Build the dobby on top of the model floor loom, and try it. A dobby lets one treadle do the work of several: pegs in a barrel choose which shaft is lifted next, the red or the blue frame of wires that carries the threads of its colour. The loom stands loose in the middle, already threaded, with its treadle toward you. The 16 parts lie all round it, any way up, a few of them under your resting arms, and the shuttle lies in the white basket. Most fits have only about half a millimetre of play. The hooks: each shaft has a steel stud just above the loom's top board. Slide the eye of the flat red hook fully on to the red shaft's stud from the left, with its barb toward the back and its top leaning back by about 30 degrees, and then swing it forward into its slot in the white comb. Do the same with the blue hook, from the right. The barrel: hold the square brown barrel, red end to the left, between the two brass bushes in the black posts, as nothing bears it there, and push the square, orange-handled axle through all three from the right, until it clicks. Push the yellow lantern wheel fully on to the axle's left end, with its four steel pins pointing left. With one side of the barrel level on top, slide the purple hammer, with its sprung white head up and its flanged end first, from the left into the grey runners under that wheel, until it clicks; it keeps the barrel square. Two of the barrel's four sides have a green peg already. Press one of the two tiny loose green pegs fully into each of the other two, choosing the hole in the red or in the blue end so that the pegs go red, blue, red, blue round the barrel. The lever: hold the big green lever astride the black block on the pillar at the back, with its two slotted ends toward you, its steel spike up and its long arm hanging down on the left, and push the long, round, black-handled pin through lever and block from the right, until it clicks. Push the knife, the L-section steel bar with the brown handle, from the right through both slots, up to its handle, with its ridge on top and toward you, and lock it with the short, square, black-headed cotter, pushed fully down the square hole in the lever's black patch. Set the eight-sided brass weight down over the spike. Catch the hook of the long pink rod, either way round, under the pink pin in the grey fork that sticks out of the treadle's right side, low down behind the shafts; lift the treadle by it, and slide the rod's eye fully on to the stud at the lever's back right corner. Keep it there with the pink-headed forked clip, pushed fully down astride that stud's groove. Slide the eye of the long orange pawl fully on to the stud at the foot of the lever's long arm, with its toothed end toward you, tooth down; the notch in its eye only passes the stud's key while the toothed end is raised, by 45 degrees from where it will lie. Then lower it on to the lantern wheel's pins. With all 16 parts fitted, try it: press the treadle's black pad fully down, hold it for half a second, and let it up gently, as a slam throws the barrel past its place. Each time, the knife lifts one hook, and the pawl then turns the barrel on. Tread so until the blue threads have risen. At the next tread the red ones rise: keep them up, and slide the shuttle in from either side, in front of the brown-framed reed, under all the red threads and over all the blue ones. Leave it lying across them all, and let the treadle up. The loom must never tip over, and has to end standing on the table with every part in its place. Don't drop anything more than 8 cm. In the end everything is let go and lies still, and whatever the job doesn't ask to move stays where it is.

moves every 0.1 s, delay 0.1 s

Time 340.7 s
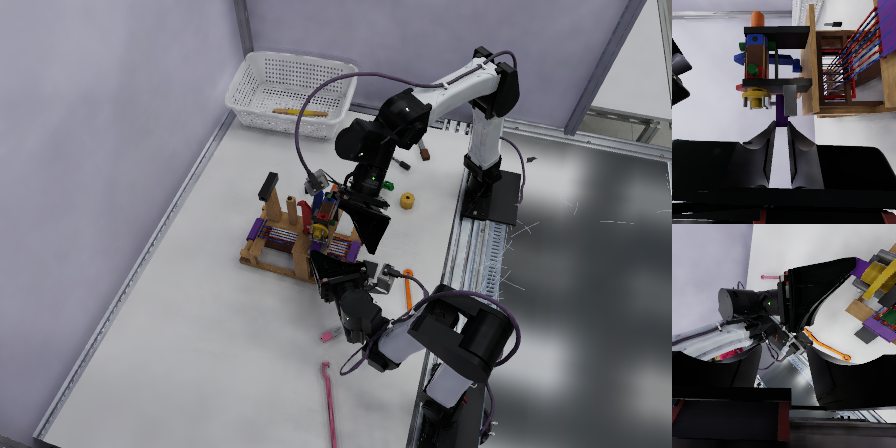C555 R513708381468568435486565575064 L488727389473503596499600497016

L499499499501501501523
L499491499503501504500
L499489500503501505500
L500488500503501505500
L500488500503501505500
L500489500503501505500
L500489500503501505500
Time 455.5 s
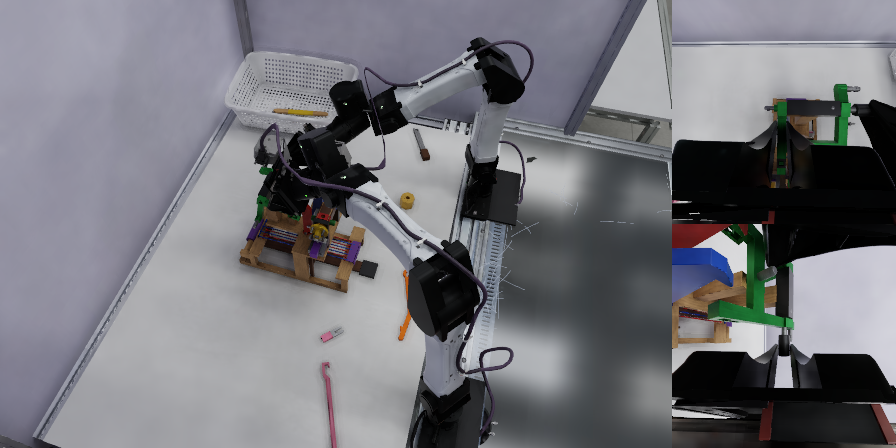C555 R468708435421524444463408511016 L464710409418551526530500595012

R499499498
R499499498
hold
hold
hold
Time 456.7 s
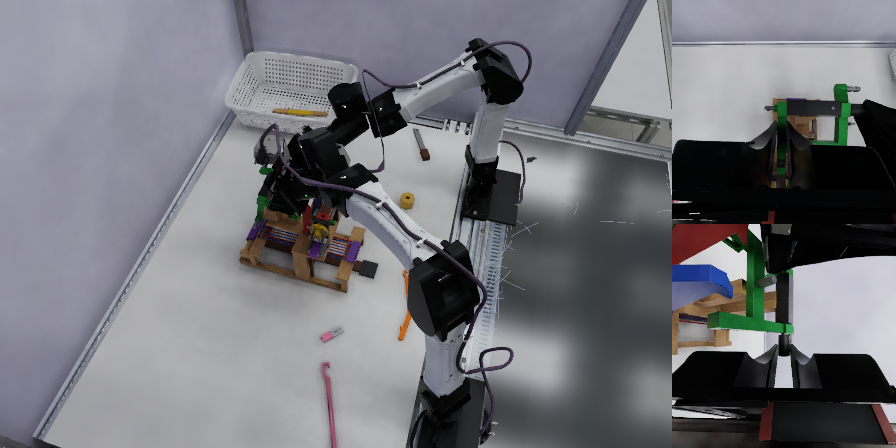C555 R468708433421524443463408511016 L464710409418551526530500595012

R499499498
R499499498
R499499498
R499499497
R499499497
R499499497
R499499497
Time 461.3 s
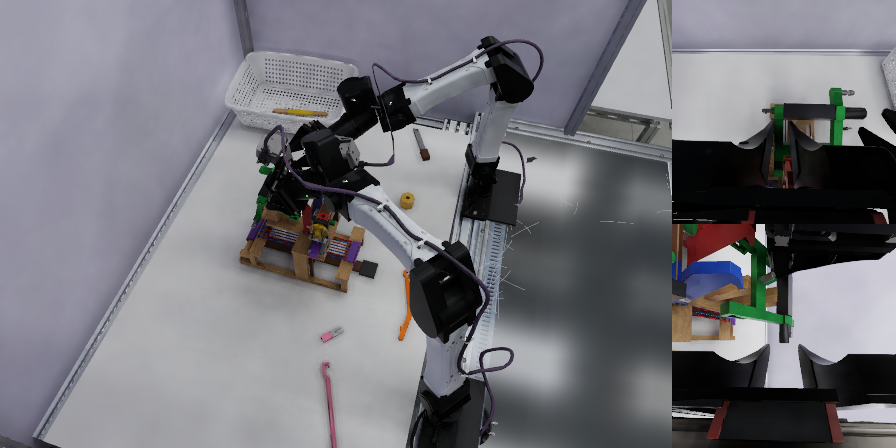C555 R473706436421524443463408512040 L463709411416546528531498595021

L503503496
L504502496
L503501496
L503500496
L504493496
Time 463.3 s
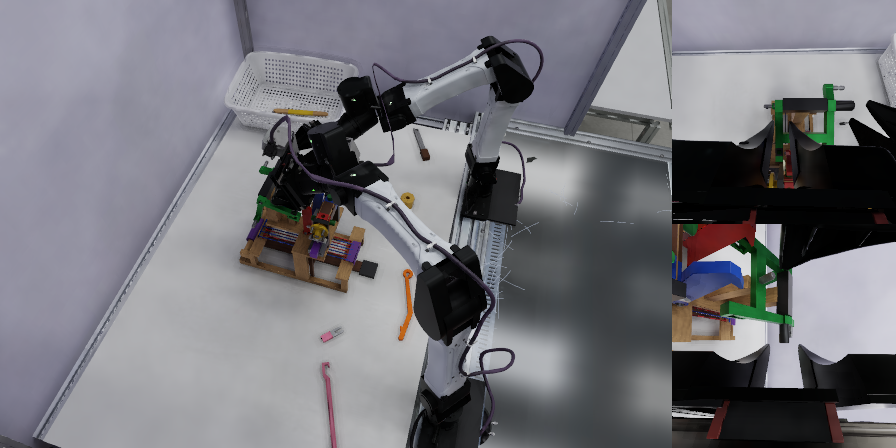C555 R473706436421524443463408512040 L467704410416547529532500595020

hold
hold
hold
hold
hold
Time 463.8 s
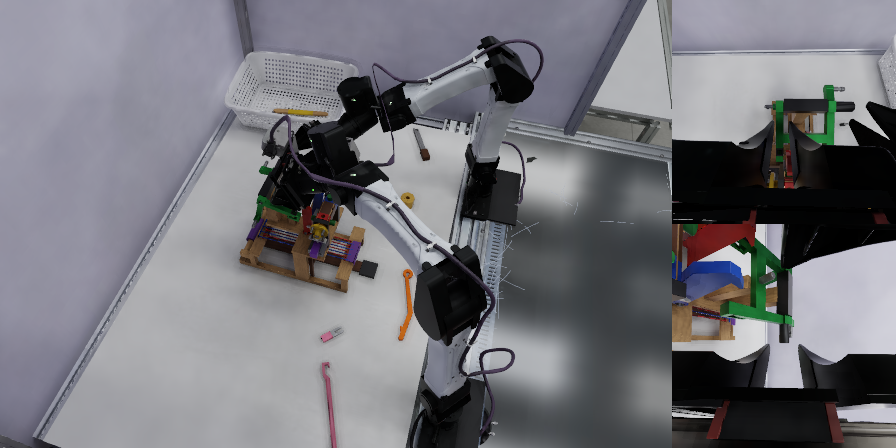C555 R473706436421524443463408512040 L466704410416546528531500595020

R509496512499503498500
R518493523497505497500
R524491529496506496500
R529487535493509493521
R529487534489511490521
R523495524489509489514
R523503524487510486500 L503493502501501500500
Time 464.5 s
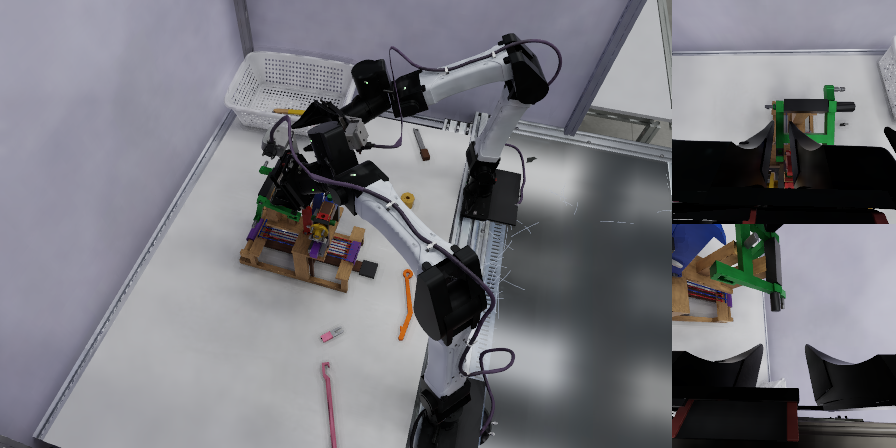C555 R479701449416524452463409519060 L466704410416546528531500595020

R524508526485512484500 L507484503
R526508532483516483500 L516478511503505500500
R529504535482518483500 L524477517505509500500
R528504531483518484500 L533487526505514499526
R526506527484517485500 L540492533505517499526
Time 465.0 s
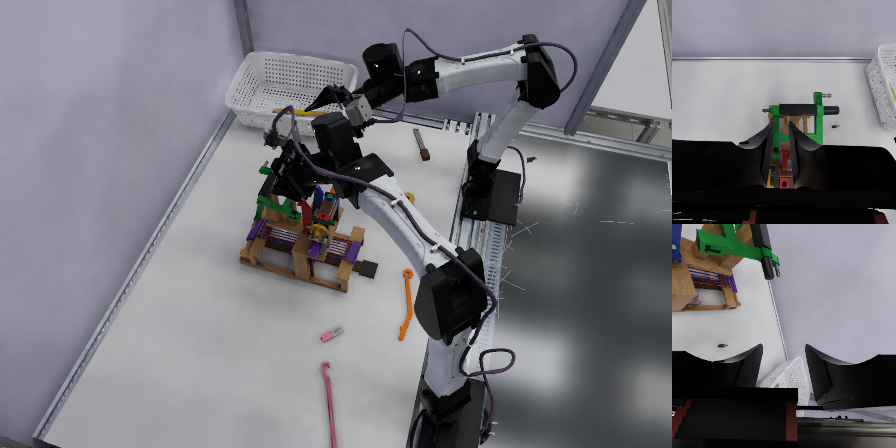C555 R486701461412530462456419539060 L468697412416543532534496594024

R521504522486514487500 L538492532506517499519
R520501520487514489500 L537496535507518500500
R520497520487514490500 L536499537507519500500
R520492520487514492500 L537504539507520501500
R520489520488514493500 L538509541506521501500
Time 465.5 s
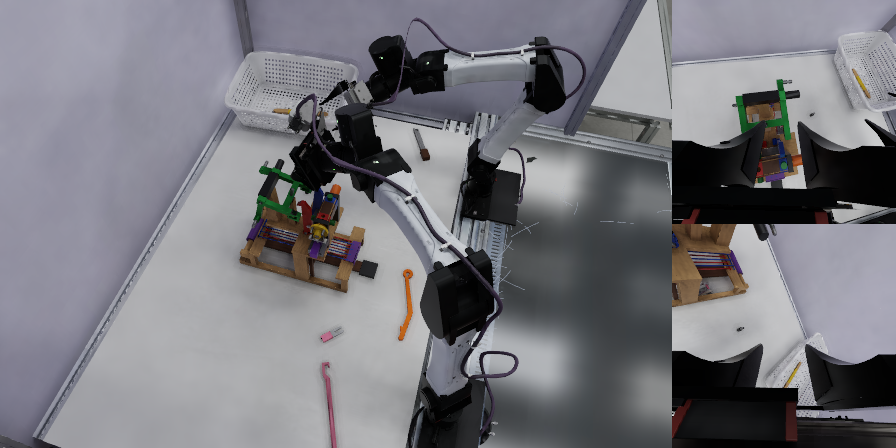C555 R493706470412539473453433557060 L480695424423541548549490587045

R520488519488514494500 L539512542505522502500
R521490518488514494500 L538512542505522502500
R516490512491511495500 L529509533504517502500
R517490512491511495500 L529514533503517503500
R517489513490512495500 L529521535501517503500
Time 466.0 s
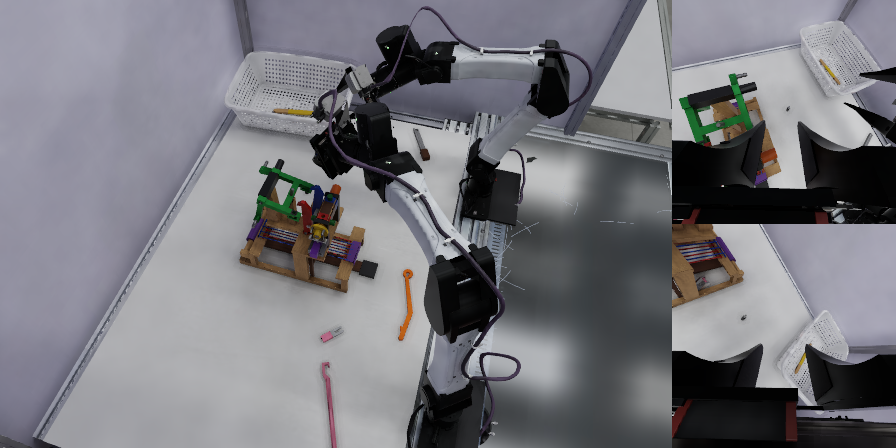C555 R499706478412543482457443571060 L491697436433537565565485575045

R521489517489514495500 L534530540500519503500
R517488513491512496500 L529529534499516502500
R518489511492511496500 L529534535498516502500
R519489511491512496500 L529537534497516503500
R522491515490514495500 L532539538498517504500
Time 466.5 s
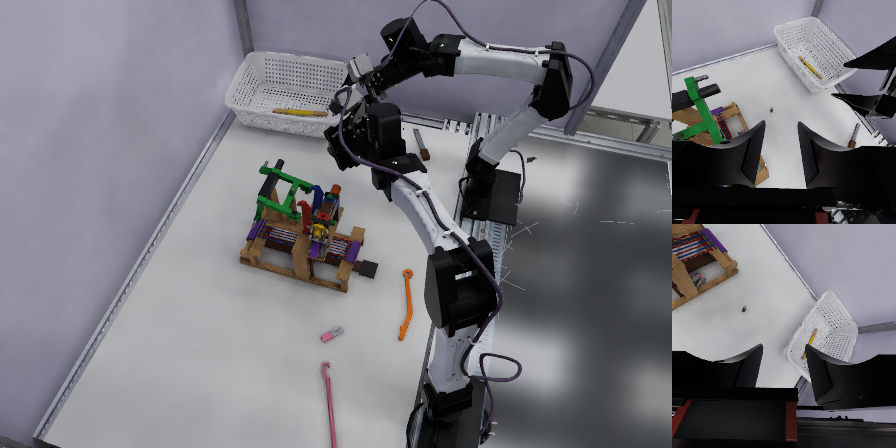C555 R504706483413548489464453580060 L500700445442533575575485565045

R519489512492511497500 L529536531497515503500
R519489511492511497500 L530538531497515503500
R520490510491512496500 L530537531498514503500
R523490513490514495500 L533539534498515504500
R519489509492511497500 L529538528497513503500
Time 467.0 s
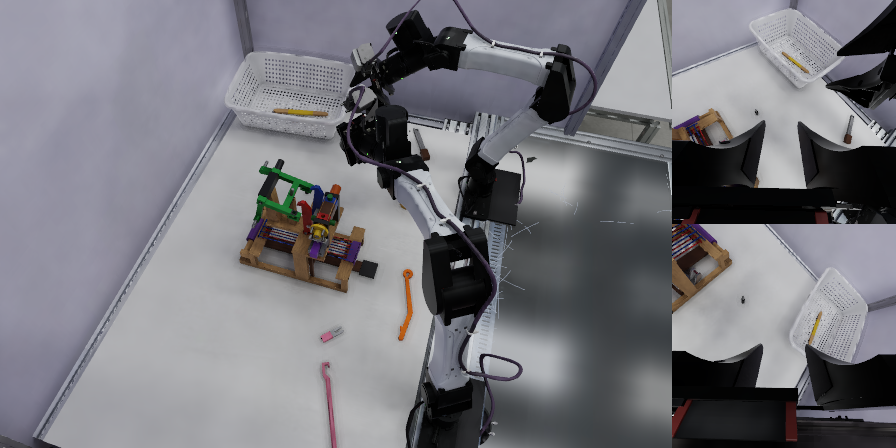C555 R510707489415553496473462588060 L508707455451531581583487555045

R521490509492511496500 L530541527497514504500
R522491509491512496500 L530539527498514504500
R525490512490514495500 L533540531499514505500
R520491508492511497500 L530537525498512504500
R522492506492511496500 L532539525497513504500
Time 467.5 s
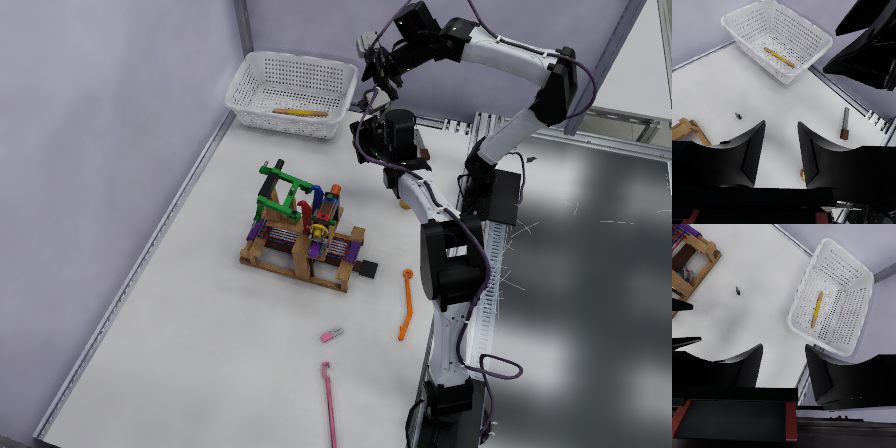C555 R516706495418558504484471594060 L516717465459530586588491546045

R523493507491511496500 L532535526498513504500
R527491510490513495500 L533535530500513505500
R521490507492511497500 L529529525500511504500
R521492504492510496500 L532528526501511504500
R523495504491510495500 L532524527502511504500
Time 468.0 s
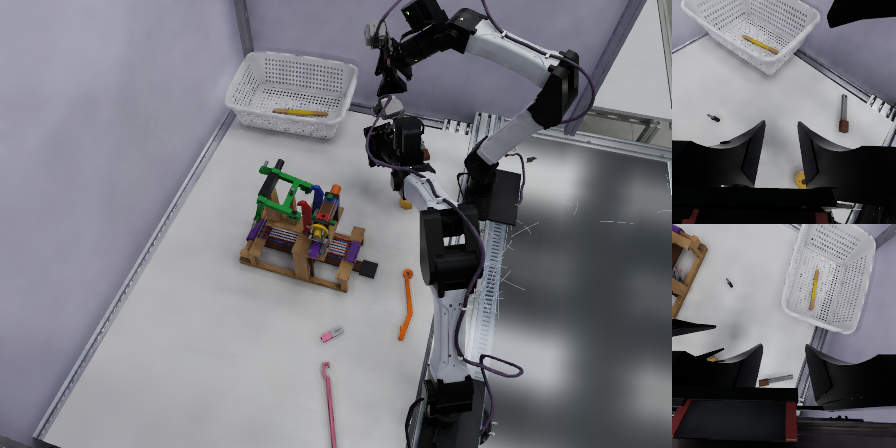C555 R524706500423563510496479598060 L524730472466533588592495538045

R527494508490513494500 L535524532503512505500
R522494506491511496500 L530522526502510504500
R522496505490510495500 L533526524501510504500
R523497505489510495500 L534526524502510504500
R527496509489512494500 L537525529503510504500
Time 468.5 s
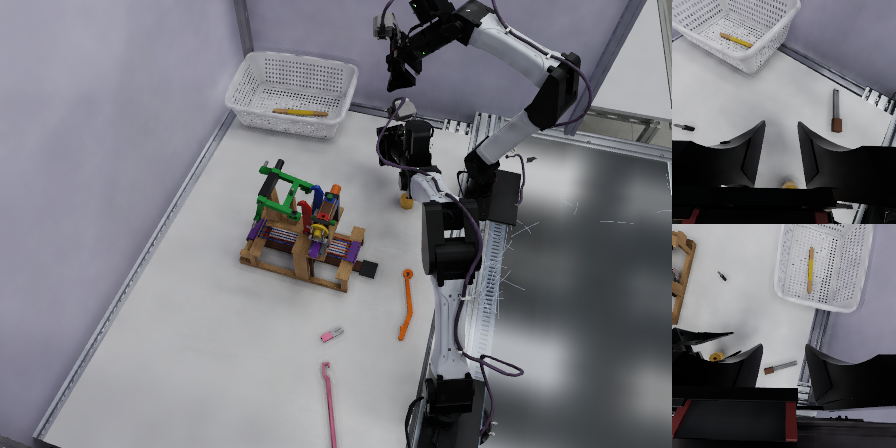C555 R531706505428568515507486599060 L533738480471531591595497531045

R521495504490509496500 L532523523502509504500
R522496503490509496500 L535524522502508504500
R524496505489510496500 L536523523503508503500
R528495510488512496500 L539522528504508503500
R521495506490509497500 L543524529504507503500
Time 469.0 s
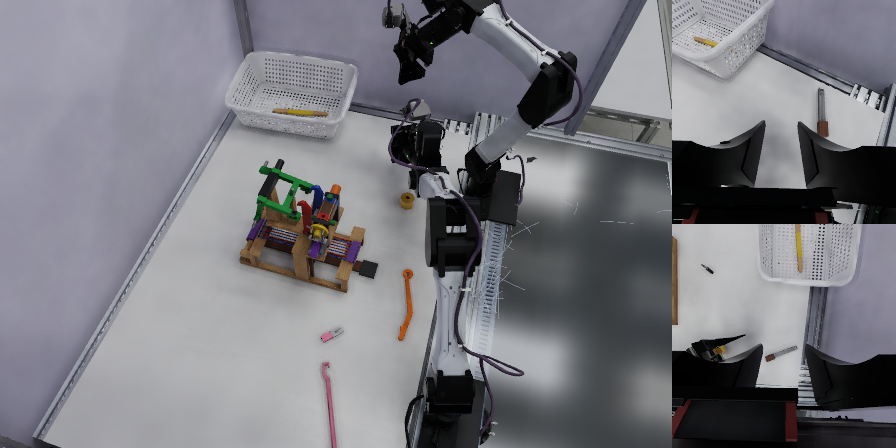C555 R541705512435574520522493597060 L543744489477528593597499524045

R511496496492503499500 L543526526503506503500
R503496489494499500500 L536522521503505503500
R500494488496498501500 L530520519503504502500
R499493490497498502500 L523517517503503502500
R498493492498498502500 L519516516503503501500
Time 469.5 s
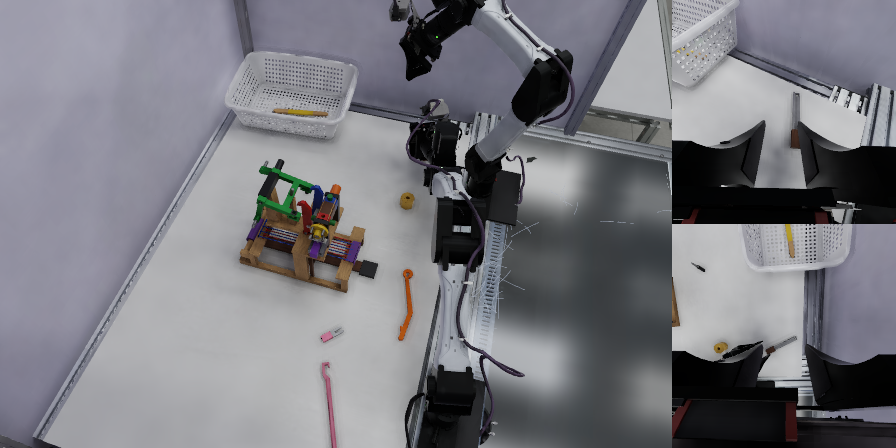C555 R545706514439577520529498596060 L556749498482523596598499519045

R498494493498499502500 L516517510502502501500
R499496495 L514521508
R500498496 L512522507
R500499498 L510521507
L509524506498503501500
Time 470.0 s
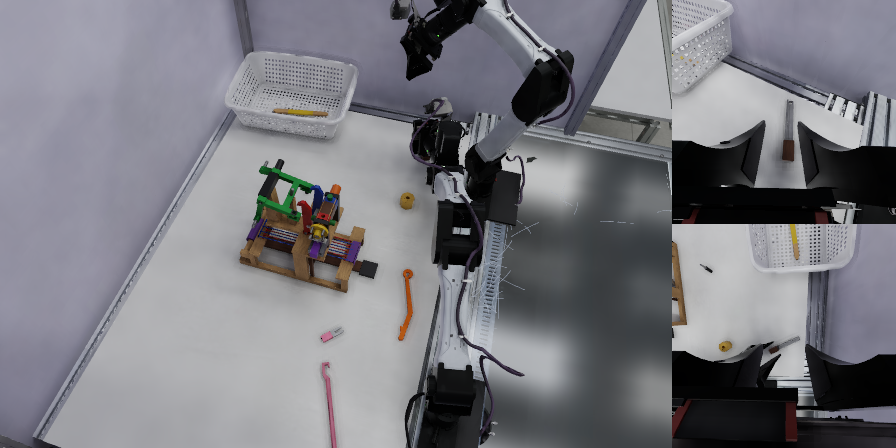C555 R545704512438576518528500596060 L558750503481519596598498519045

L509525505498503501500
L509526505497503501500
L509526504497503501500
L509525502496503501500
L509522500496503501500
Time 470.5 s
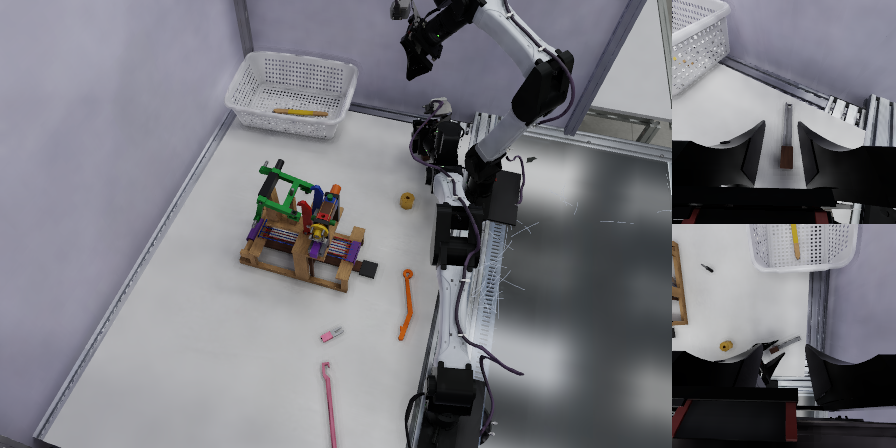C555 R545705512438576518528500596060 L559752505481517597598497519045

L508521499497503501500
L509519498497503501500
L509519498497503501500
L508519499497503501500
L508519499497503501500
L508516499498503501500
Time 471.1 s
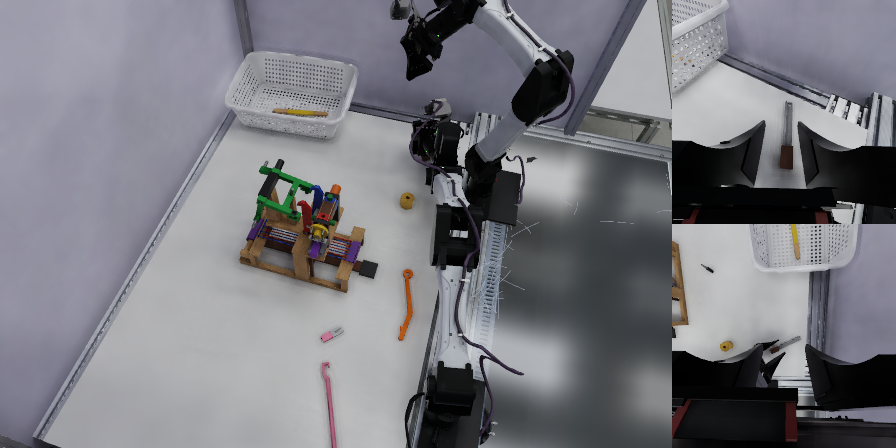C555 R545705512438576518528501596060 L559754505481519596598498519045

L506509499
L504499500
L502495500
L500495500
L499496500
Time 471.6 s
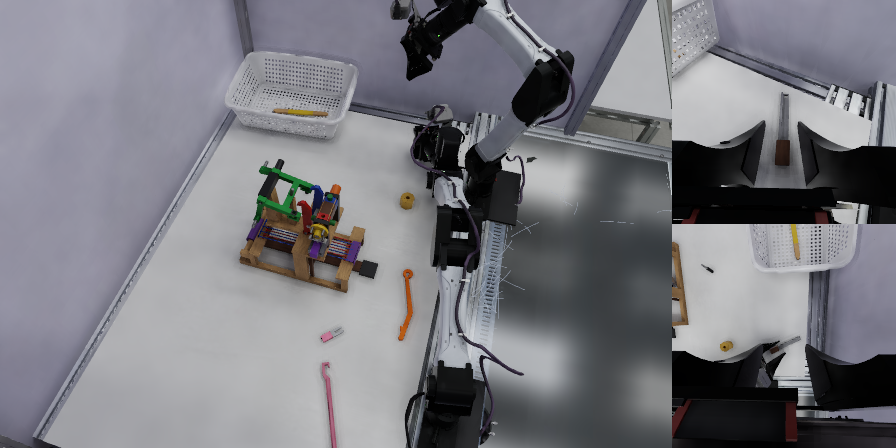C555 R545704512438576518528500596060 L561759505483521596599499517045

L499496500
L498496500
L498495500
L499495500
L498494500
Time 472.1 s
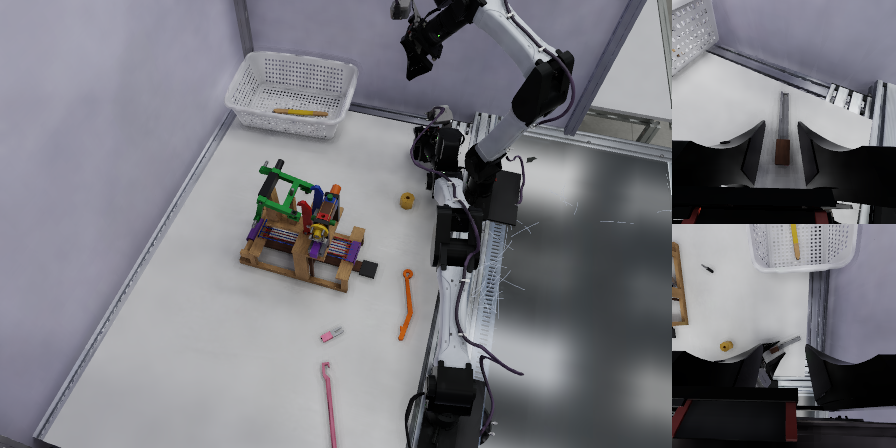C555 R545704512438576518528500596060 L561759505484521596599499517045

L499493501
L499493501
L499493501
L499493501
L499493501
L499493501
L499493501
L500493501
L500494501
L500494501
L499494501
L500494501
L500494501
L500494501
L500494501
L500494501
L500495501
L500497500
hold
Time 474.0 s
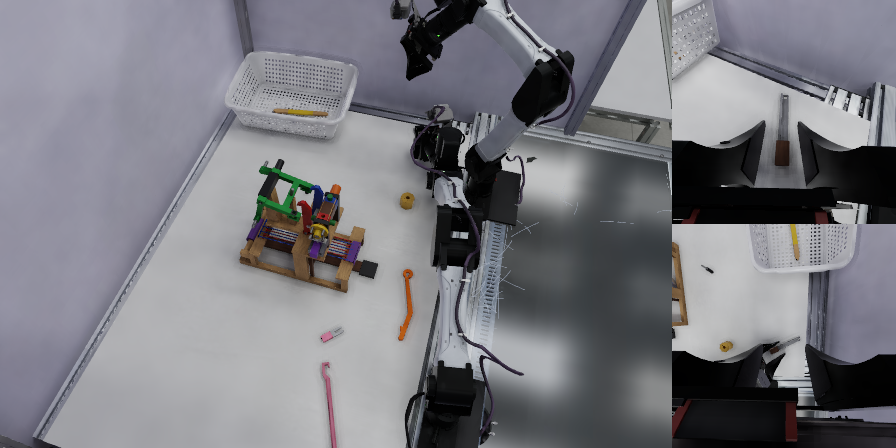C555 R545704512438576518528500596060 L561758505484520597599499517045

L500502499
L500504499
L500505499
L500505499
L498494495
L496483491
L493473484497499499500
L491466481497498498500
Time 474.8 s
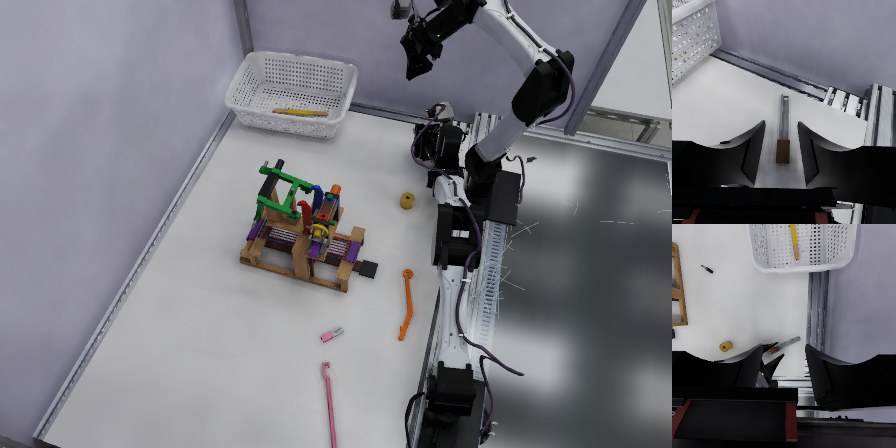C555 R545704512438576518528500596060 L561755504484521596599499517045

R502507494496504497490 L485470474494496495515
R505514489492509495490 L478481468490494493515
R506516487491511495492 L477499471489494493510
R509520486490513494500 L472510468487493491500
R512525484489515492500 L471516465486492490500
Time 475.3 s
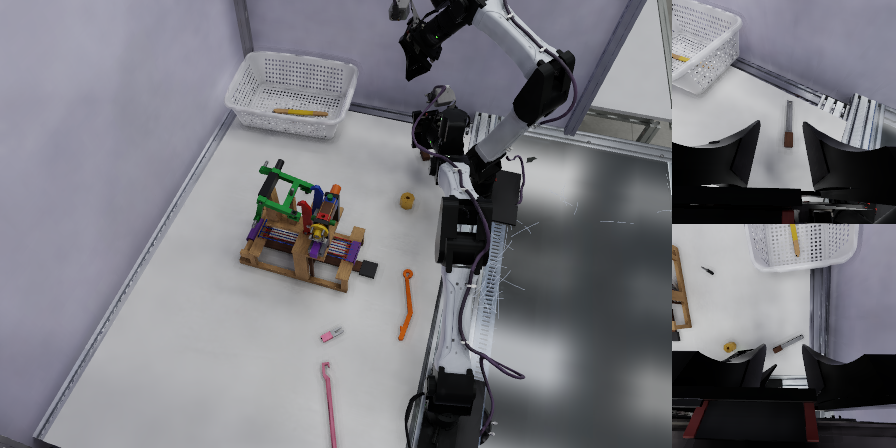C555 R545705511440578519533502594050 L557736495482524595598495520060

R512527483488516491500 L471520459484492488500
R513528483488517491500 L472512457485492487500
R514528483488518491500 L473505457488492487500
R515528483489519491500 L475503456488492486500
R513522486491514492500 L483510468491494489500
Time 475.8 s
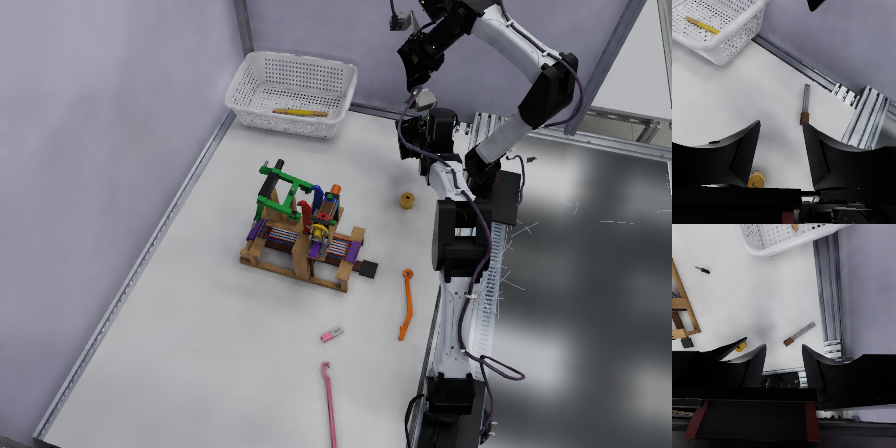C555 R547711505448583521548508587050 L547734481477539589595487530060

R513522486492515492500 L484514467490494489500
R514524486492516492500 L484518464490494488500
R516528482491517491500 L481520456488493487500
R514523486492514492500 L483516467490494489500
R513522487493515492500 L483509468492493489500
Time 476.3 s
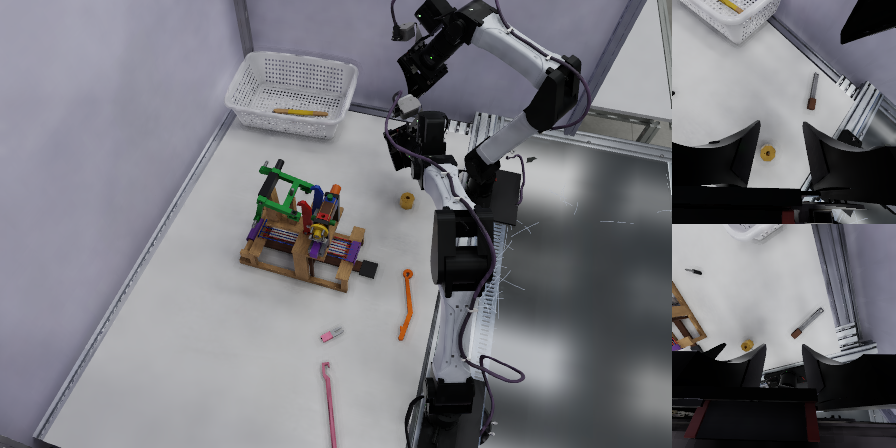C555 R550716501456587522562511578050 L541730468477548585590478537060

R514524486494516491500 L485509466493494488500
R517529482493518490500 L484513457491493486500
R515524487495514492500 L486516466492494489500
R516523489496516492500 L485512466493494488500
R516524489497517492500 L486514464493494487500
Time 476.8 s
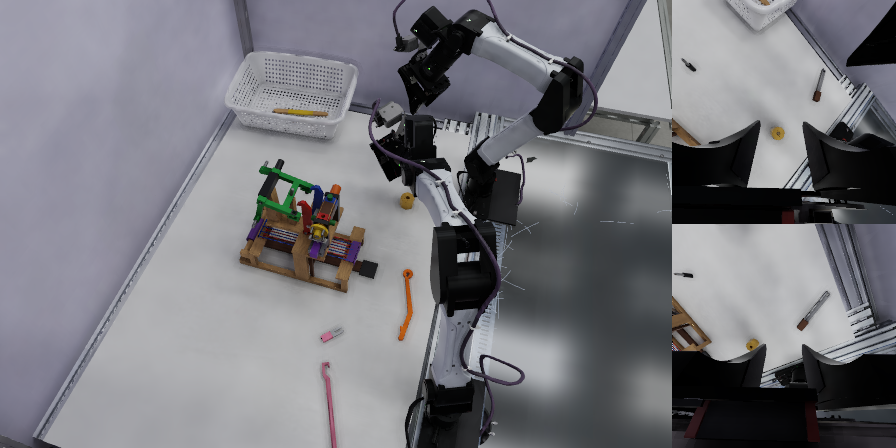C555 R551722496464590524573511567050 L535724456476552582584469544060

R517529486497519491500 L485517456491493485500
R515524490498515492500 L488517466492494488500
R515524493499517493500 L488513467493494487500
R516525494501518493500 L490515465493494486500
R517529491501520493500 L487518457492493483500
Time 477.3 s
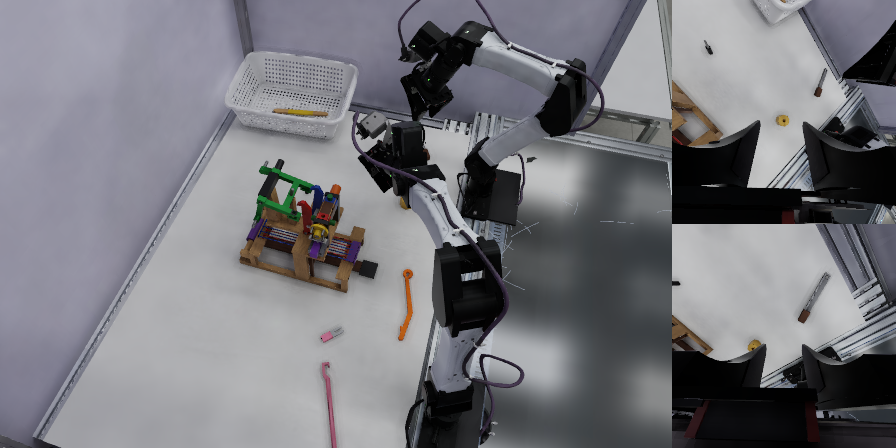C555 R554728492472592527583509555050 L530720444477556580577460550060

R515523494501516494500 L489519466492494487500
R514524498503517495500 L489516466494494486500
R514527500504518495500 L491516465494495485500
R516533498505519494500 L488519457493494482500
R514526499504515495500 L489518467494494486500
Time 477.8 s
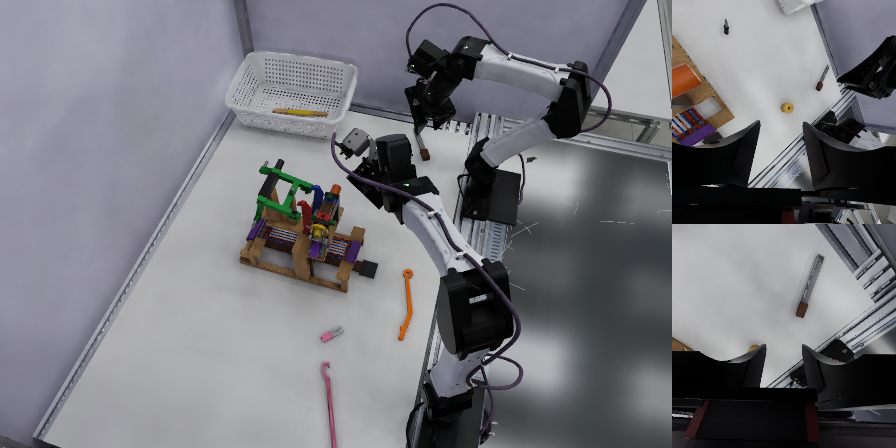C555 R557735488480592533591505541050 L524717430479560577567451556060

R514529504506516496500 L491517468495494486500
R514533507508517498500 L492519467495495484500
R516542507509518497500 L489521460494494482500
R513532507507514497500 L488520468494494485500
R510532513506512498500 L490519469495494485500
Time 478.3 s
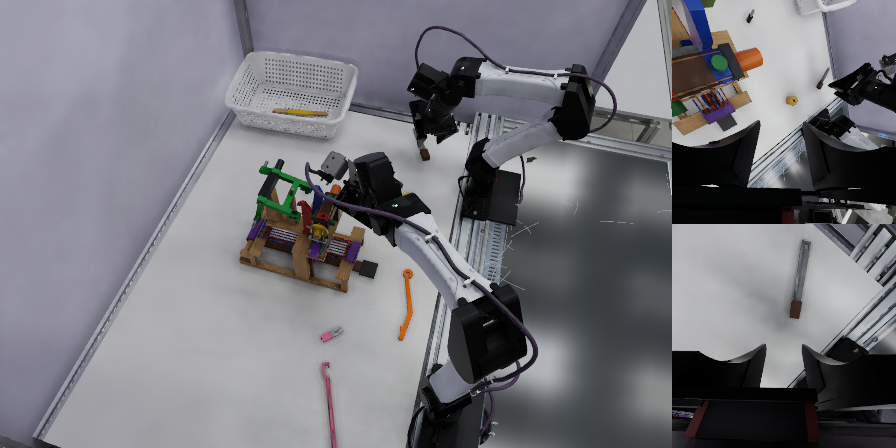C555 R560746487486591540597503526050 L518714417480561576554442561060

R509535519506510498500 L492520468495495484500
R512544521506509497500 L487523460495493481500
R511534517505507497500 L489522469495494484500
R507520513504504497500 L491521470496494484500
R506510509503501497500 L491522470496494483500
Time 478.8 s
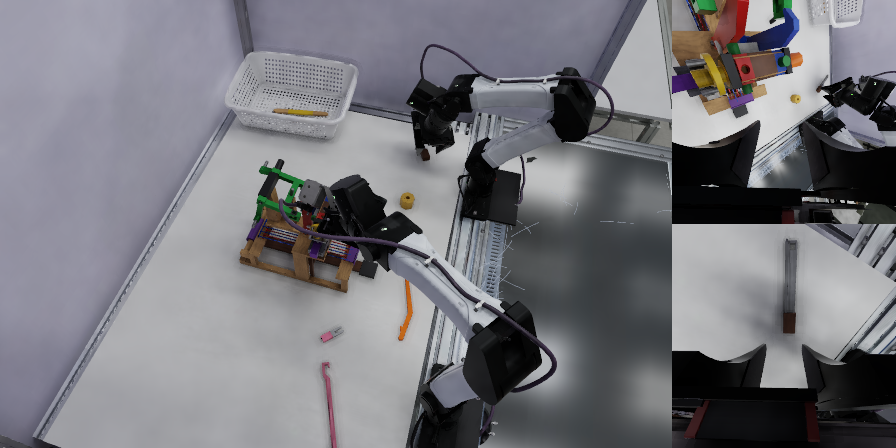C555 R561756491489589545599504516050 L511712404479562575541436565060

R509509506503501495500 L487524463496492481500
R512510503502501493500 L488524470495493484500
R514510502501500493500 L491524471496494484500
R514509501500501493500 L492525471496495483500
R510506501500500495500 L488527466497493482500
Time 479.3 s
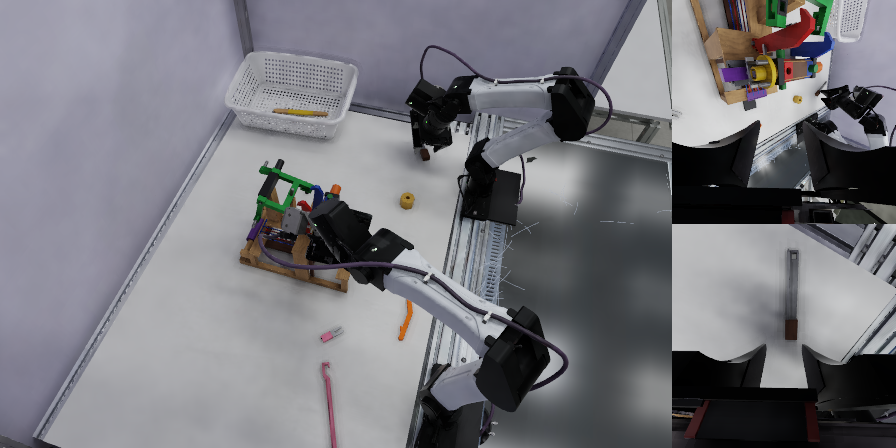C555 R561758493489588547599504515050 L504712393478564574527431568060

R506503500500500497500 L489525471496494485500
R504502499 L495525476497496486500
R502501499 L499524481497498487500
L497524481498498487500
L497524482497498488500
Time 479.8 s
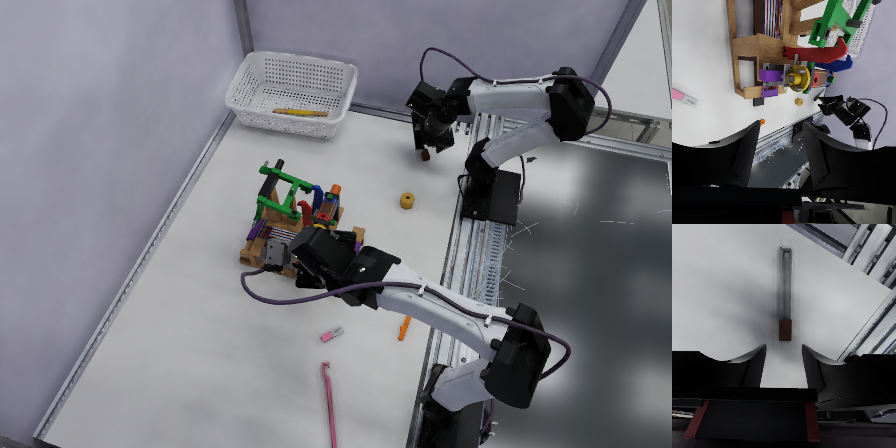C555 R563759493492588548599501516050 L498714382476566571512429570060

L499523486497499488500
L501523489497500489500
L501523490498500489500
L500523491498500489500
L500523491498500489500
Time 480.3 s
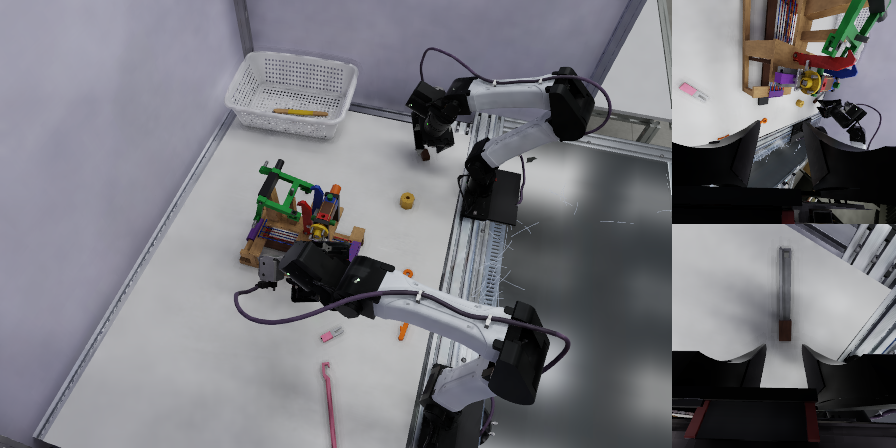C555 R563759493492588548599501515050 L496714377476567570506429570060

L500523491498500489500
L501523494497500490500
L503523497497501490500
L504522499497502490500
L503522499498502491500
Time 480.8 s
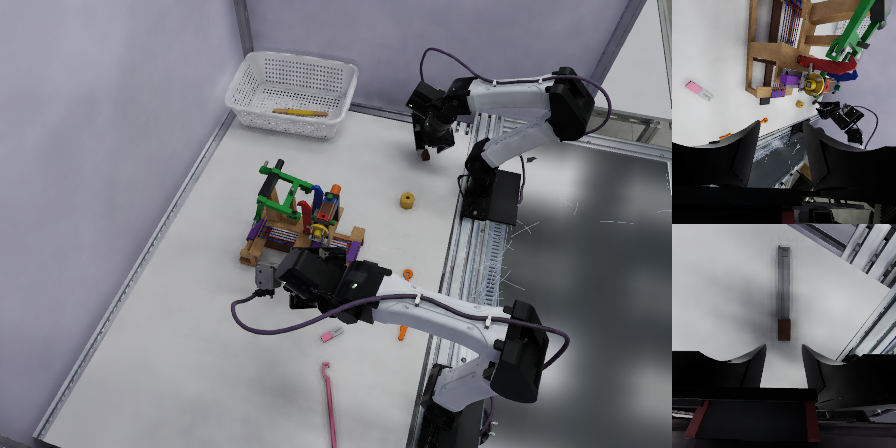C555 R563759493492588547599500515050 L495714375475567570503429570060

L503522500498502491500
L502521500498502491500
L502520500498501492500
L501516499498501493500
L502508499499500496500
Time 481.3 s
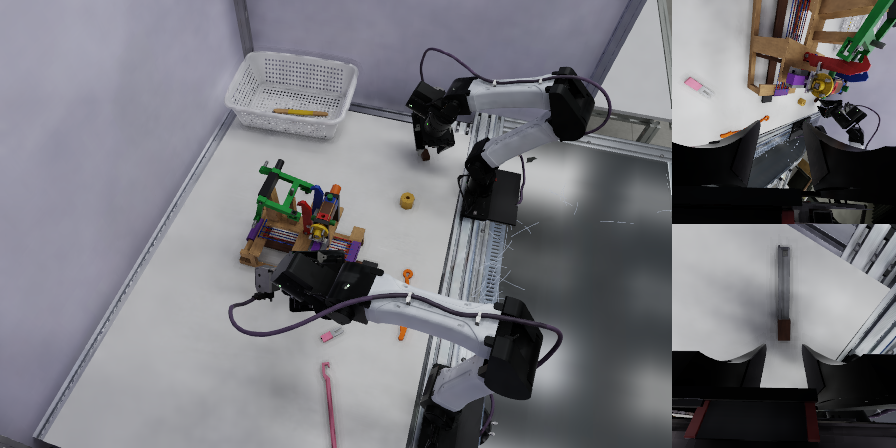C555 R563759493493588547599500515050 L496719375480570569500430571060

hold
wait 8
R499504503
R499508505
R498512507
R496514508
